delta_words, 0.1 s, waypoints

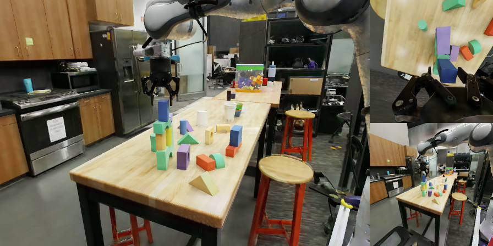R -86 177 800, 0 100 -1, 99 0 -12, 64. Camera 424, 0 30 95, 100 1 0

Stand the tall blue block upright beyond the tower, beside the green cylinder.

R right 6 down 5 near 5 tipaway 0 open 1
